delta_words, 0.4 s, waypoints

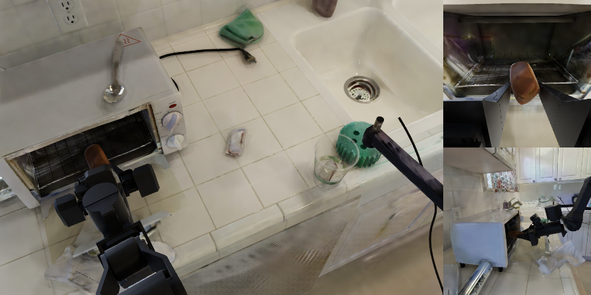R -255 715 434, -40 25 88, 91 -1 41, 37. Camera 808, -2 82 57, 100 2 0

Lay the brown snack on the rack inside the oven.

R left 35 down 2 away 68 tipaway 2 tipleft 1 close 5
